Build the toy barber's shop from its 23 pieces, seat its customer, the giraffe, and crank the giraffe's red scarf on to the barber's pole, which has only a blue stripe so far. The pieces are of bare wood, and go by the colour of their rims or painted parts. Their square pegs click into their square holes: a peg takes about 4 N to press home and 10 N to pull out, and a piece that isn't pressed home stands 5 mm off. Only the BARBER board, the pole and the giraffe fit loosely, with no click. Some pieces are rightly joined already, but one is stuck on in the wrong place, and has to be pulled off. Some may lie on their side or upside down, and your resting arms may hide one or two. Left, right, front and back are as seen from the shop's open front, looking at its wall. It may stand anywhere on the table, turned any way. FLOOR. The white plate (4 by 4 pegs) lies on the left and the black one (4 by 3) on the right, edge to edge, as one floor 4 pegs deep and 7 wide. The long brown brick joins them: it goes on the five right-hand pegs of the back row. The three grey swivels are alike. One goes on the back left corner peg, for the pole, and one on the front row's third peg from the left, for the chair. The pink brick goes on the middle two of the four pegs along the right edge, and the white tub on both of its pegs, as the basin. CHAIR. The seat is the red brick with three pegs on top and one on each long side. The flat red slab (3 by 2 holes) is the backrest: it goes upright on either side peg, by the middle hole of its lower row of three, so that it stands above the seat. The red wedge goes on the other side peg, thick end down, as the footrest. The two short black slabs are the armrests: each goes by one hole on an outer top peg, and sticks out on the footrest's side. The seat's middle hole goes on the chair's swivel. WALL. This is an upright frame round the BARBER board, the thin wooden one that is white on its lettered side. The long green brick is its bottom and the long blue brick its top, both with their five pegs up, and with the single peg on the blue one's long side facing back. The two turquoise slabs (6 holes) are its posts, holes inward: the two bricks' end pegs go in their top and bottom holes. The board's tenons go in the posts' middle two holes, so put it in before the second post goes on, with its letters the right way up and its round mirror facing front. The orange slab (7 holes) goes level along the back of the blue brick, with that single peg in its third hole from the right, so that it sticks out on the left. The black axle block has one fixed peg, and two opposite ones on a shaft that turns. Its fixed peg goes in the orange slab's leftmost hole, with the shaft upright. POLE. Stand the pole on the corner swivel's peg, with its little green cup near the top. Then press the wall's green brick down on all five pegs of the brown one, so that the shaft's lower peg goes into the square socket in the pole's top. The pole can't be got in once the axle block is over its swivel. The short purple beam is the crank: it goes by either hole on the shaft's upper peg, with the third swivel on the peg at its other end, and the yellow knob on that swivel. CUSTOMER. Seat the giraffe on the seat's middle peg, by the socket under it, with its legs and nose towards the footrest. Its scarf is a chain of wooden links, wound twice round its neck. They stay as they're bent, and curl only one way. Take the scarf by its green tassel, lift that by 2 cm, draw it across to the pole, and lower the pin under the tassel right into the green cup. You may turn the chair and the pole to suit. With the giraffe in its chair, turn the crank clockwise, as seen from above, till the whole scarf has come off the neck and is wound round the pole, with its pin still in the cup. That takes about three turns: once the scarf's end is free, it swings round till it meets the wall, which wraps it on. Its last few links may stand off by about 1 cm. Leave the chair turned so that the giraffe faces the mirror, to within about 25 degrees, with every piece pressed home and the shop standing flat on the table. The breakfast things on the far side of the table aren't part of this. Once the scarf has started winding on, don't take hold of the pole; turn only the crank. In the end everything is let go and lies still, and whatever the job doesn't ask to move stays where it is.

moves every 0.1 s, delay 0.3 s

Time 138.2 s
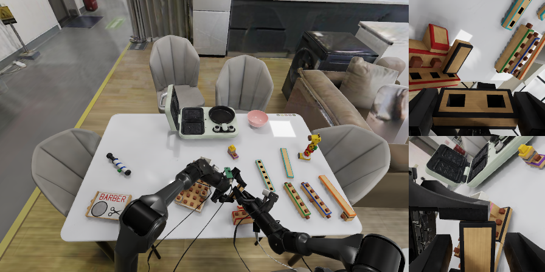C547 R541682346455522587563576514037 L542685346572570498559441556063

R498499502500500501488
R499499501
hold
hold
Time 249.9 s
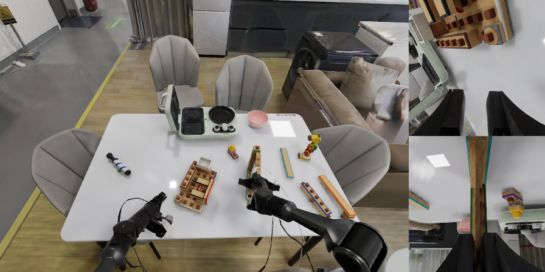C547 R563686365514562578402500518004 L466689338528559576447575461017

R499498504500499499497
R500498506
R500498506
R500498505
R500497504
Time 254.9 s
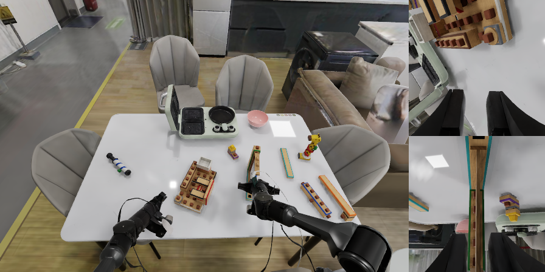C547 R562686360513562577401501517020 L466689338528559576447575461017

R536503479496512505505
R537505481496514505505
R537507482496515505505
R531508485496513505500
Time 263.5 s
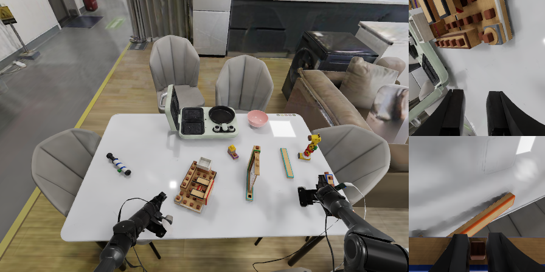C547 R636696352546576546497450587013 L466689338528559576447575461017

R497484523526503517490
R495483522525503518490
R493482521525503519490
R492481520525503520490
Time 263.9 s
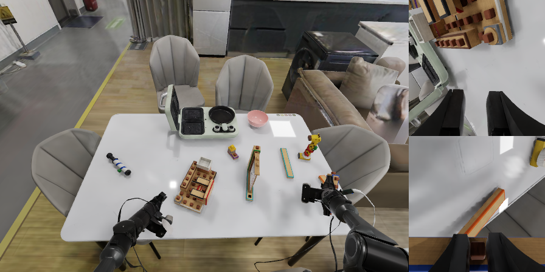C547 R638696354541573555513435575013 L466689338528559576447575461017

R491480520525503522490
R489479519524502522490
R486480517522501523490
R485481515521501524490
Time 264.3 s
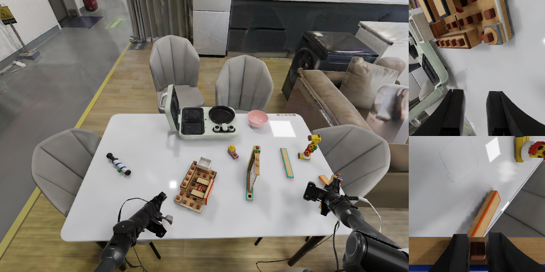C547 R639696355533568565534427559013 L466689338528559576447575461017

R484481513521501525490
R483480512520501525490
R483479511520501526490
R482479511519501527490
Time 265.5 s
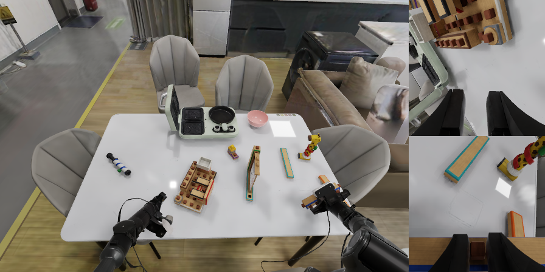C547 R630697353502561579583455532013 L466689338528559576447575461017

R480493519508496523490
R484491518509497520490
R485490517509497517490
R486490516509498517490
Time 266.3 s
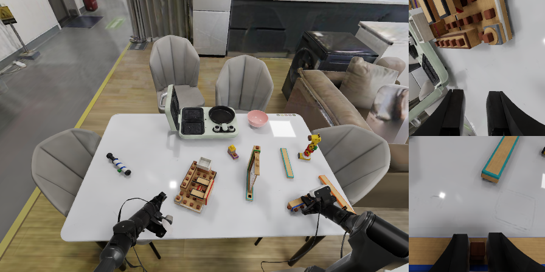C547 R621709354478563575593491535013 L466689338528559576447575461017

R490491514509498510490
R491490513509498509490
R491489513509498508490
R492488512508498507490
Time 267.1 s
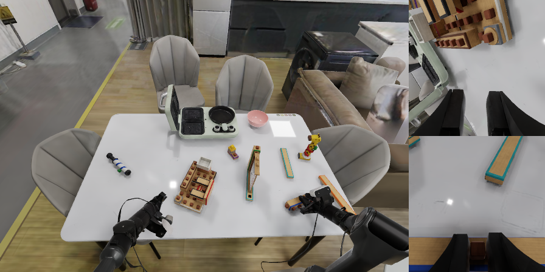C547 R619711356474560576594497535013 L466689338528559576447575461017

R492488512508498507490
R492488512508498507490
R492488510507499506490
R493488510506499506490
R494489508506499505490
R494489507505499505490
R495489505505499504490
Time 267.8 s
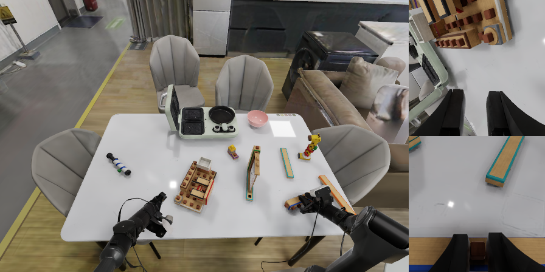C547 R619711356473558577594498535013 L466689338528559576447575461017

R497491504504499502490
R499493503
R501495502
R501497501
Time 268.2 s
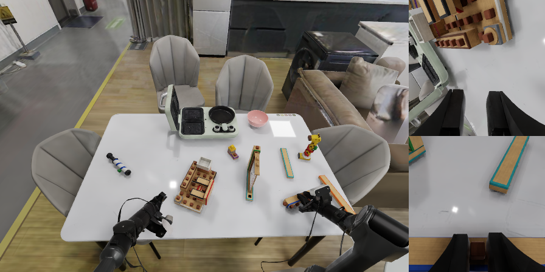C547 R617710358470555578593501536013 L466689338528559576447575461017

R501498500
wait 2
R502502499
R503504498502500499490
R504507496502501498490
R503508496
R500507496504500501490
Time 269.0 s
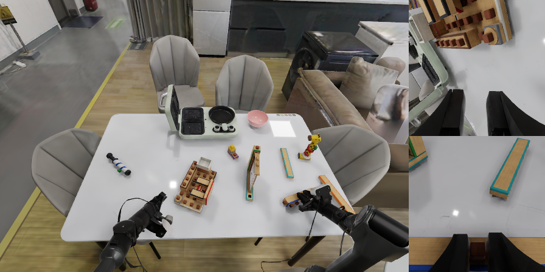C547 R617708358469553579593501536013 L466689338528559576447575461017

R497505497508499504490
R496504497510499504490
R495503498510499504490
R496505497506499503490
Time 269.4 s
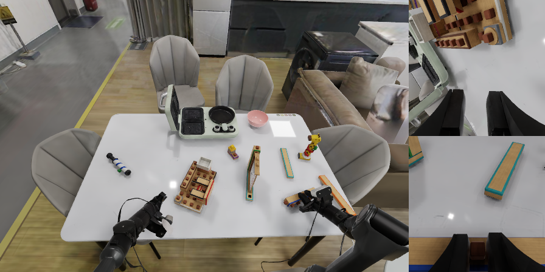C547 R619709358470549582593498535013 L466689338528559576447575461017

R496506497503499502490
R496506497
R495504496
R495504496
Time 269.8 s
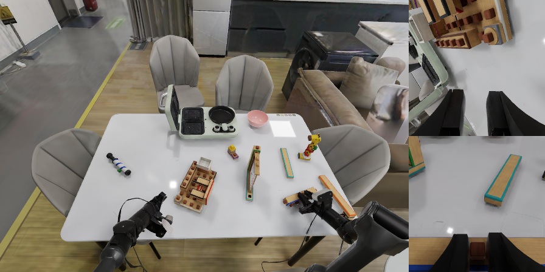C547 R619710359469540586594497535013 L466689338528559576447575461017

R495504496
R495504496
R495504496
R496504497
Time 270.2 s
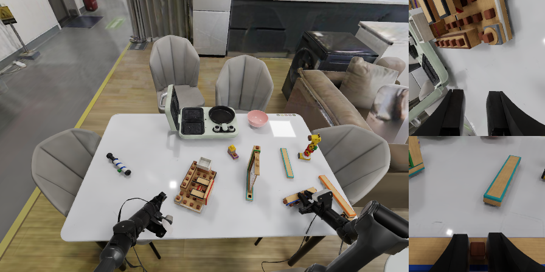C547 R619710359469539587594497535013 L466689338528559576447575461017

R497503498
R497503498
R498503498
R498503498
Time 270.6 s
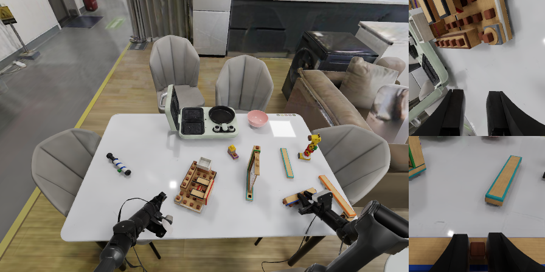C547 R618710359468539587594498535013 L466689338528559576447575461017

R498502499
R499502499
R499502499
R499502499
R499502499
R499502499
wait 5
R500499501500500500514
R501498501501500500513
R502497502501500501509
R504495503
R507492496501502502500
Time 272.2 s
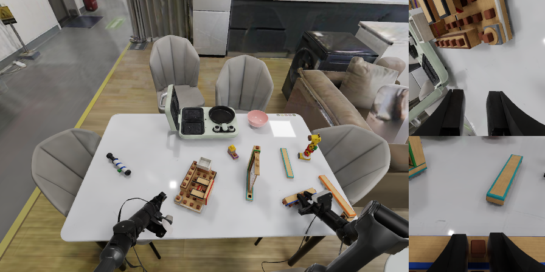C547 R618711358468539586593498536020 L466689338528559576447575461017

R509489489501502502500
R515486483501504500500
R520482482501505498500
R529479487502508493511
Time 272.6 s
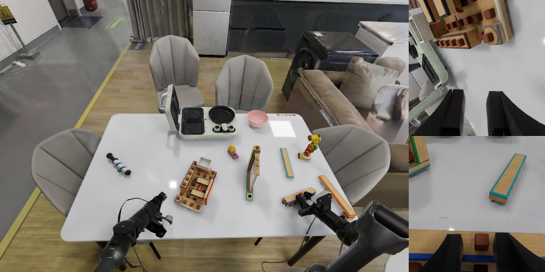C547 R618711357467540586593497537025 L466689338528559576447575461017

R536478493502511490511
R543478497501514486516
R547477500501516483512
R551474500501518482517
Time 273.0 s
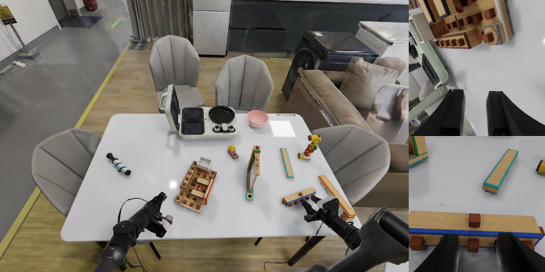C547 R623709350472543586593492535033 L466689338528559576447575461017

R554471499502519482512
R542475500503515488505
R543474500503515488500
R548471499502516486500
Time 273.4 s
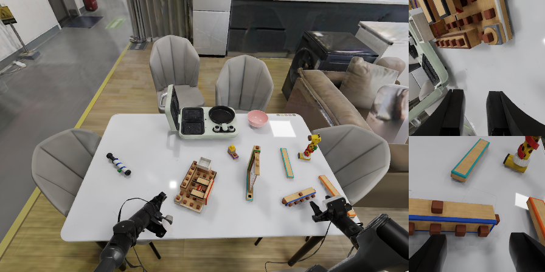C547 R634705349491549587594474524055 L466689338528559576447575461017

R543472500502515488500
R547473500501516488500
R551474500501517488500
R547475501501515490500
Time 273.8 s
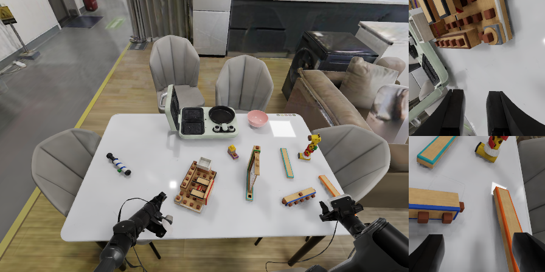C547 R646702347511552585590459514058 L466689338528559576447575461017

R549475502500516490500
R551476502499518490500
R546477502499516491500
R548478500498518492500
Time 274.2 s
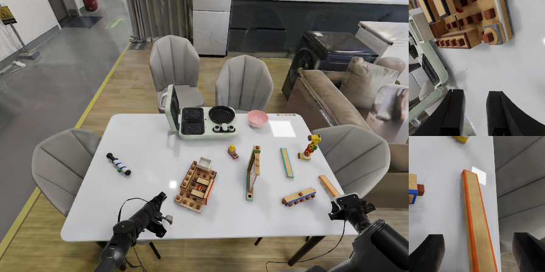C547 R656700346525554580586450507058 L466689338528559576447575461017

R551478499496519492500
R542479499498516494500
R541478497496518496500
R541478496495520497500
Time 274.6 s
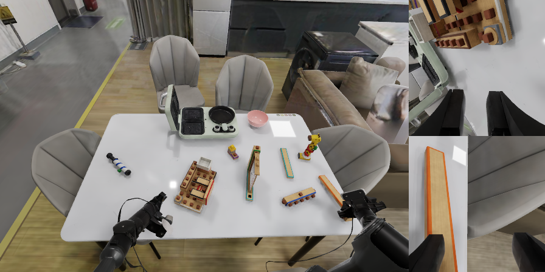C547 R668698346541557571581441501058 L466689338528559576447575461017

R540478495492521499500
R534479495491521502500
R522481497491519507500
R511483500491517511500
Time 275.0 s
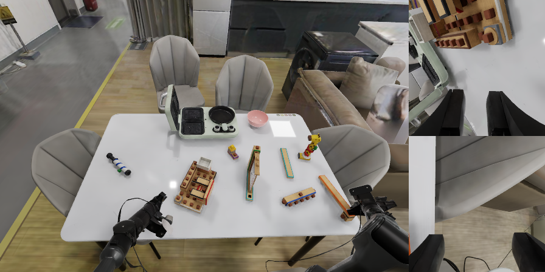C547 R680698344555562556577436496058 L466689338528559576447575461017

R495485506492512516500
R485486511494509518500
R475485516495504519500
R469485519496501520500
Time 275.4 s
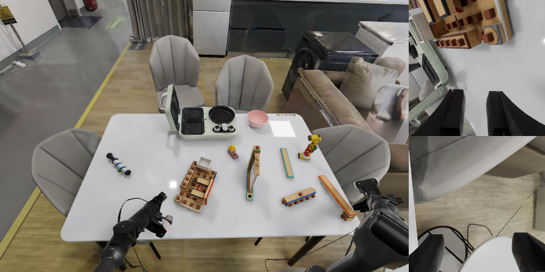C547 R685698342557575534581442493058 L466689338528559576447575461017

R467487525498498521500
R467489529499496521500
R470493533500495521500
R474494532501494519500
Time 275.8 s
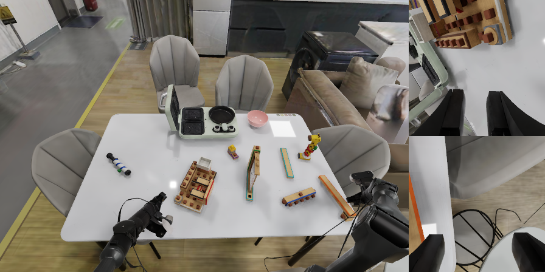C547 R675699347535591523593464498058 L466689338528559576447575461017

R480492526502496515500
R483491522502497512500
R485490519502498510500
R486490517503498508500
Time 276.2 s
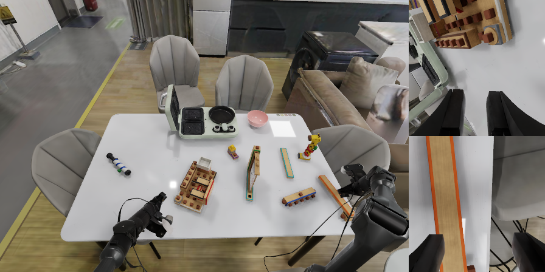C547 R666703356513597521598485508058 L466689338528559576447575461017

R488488515503499507500
R490485512503500506500
R491484510503500505500
R491484508503501504500
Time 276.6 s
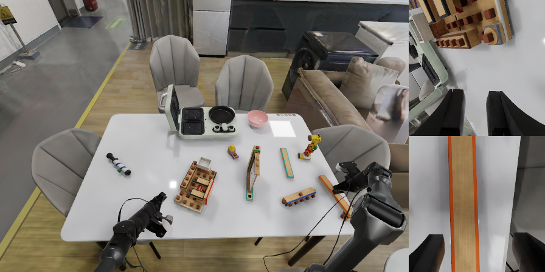C547 R663706360505598520599492512058 L466689338528559576447575461017

R491485508503501504500
R492485509503501504500
R492485509503501504500
R493482507503502503500
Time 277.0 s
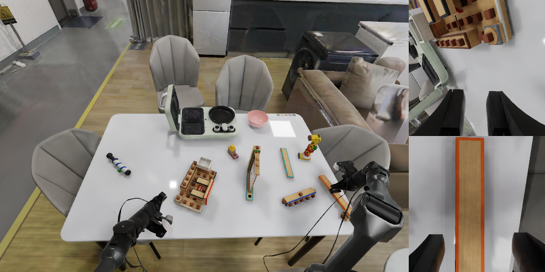C547 R662708363501598520599496515058 L466689338528559576447575461017

R493480505503502502500
R494478504503502502500
R495477504504502502500
R495477504504503502500
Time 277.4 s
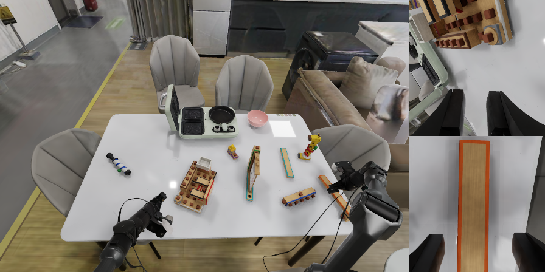C547 R661710364499598520599498516058 L466689338528559576447575461017

R495478504503503502500
R497479503503503501500
R498484502502502500500
R499490501
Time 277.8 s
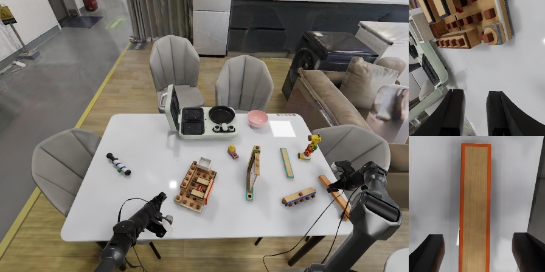C547 R661709364498598521599499516058 L466689338528559576447575461017

R500497500
hold
hold
hold
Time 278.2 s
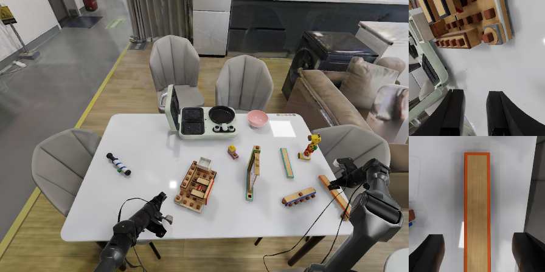C547 R660705365498597522599499514058 L466689338528559576447575461017

R500508502
R501515504
R501515503
R500520503
R499522503
R499522503
R499520503
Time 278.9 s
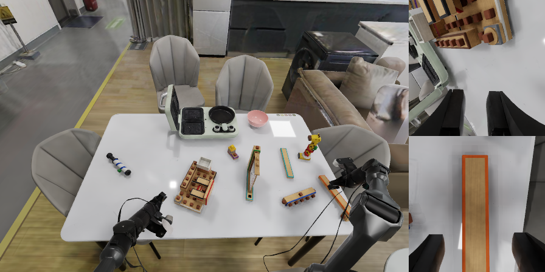C547 R660706366498597523599499513058 L466689338528559576447575461017

R499518502
R499515501
R499515501
R499516501
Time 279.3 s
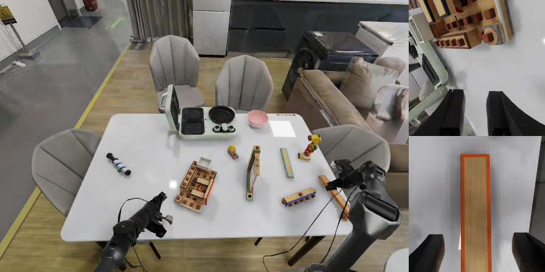C547 R660711367498597523599499513058 L466689338528559576447575461017

R499517502
R499514501
R499511500
R499509499499499501460
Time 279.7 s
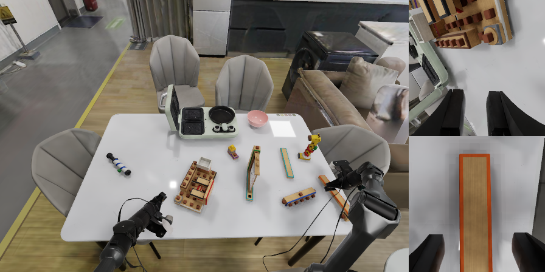C547 R660712367498597523599499513058 L466689338528559576447575461017

R499509499499499501460
R499508499499499500475
R500507499499499500488
R500507499499500500488
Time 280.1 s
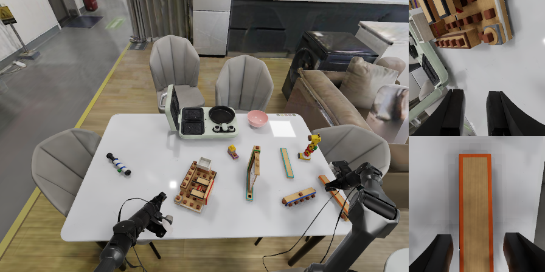C547 R660714368498597523599499513037 L466689338528559576447575461017

R500507499499500500488
R500506499
R500506499
R500506499
R500506499
R500506499
R500506499
R500506499
R500506499
R500494500 L513500500498500496500
R501482500500500500490 L526501499495501493500
R498476500500502500490 L538501498493501489500
R497472500500503499490 L543500499492500487500
R496471500500504499490 L540499500493500488500
